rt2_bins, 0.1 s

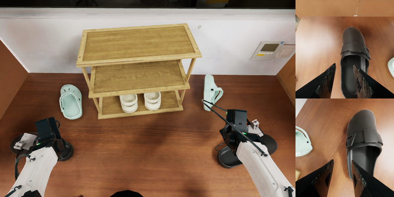R 286 -352 109, 38 -45 -81, -89 -42 -18, 42. L 216 455 106, 14 71 -69, 99 -13 6, 41. Camera -11 9 786, 59 1 -80, 2 -100 0

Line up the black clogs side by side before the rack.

0 130 125 121 127 128 128 139 129 131 122 129 127 129 140
